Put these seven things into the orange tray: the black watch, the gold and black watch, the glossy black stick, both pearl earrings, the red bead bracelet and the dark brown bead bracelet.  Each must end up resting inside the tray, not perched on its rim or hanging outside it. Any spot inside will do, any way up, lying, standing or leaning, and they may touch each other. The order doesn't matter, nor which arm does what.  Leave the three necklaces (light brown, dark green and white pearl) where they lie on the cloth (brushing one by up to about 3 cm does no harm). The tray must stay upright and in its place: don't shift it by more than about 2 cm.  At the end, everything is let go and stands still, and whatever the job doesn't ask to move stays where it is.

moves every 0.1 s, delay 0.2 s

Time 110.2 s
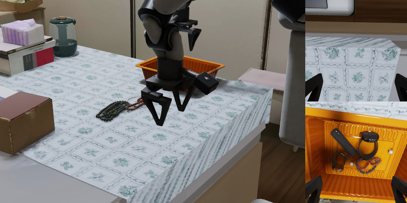C523 R524621650500600501415499552085e601542612 L510616492503600500444502417089e536512434

hold
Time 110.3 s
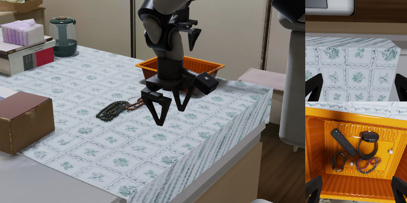C523 R524621650500600501415499552085e601542612 L510616492503600500444502417089e536512434

done
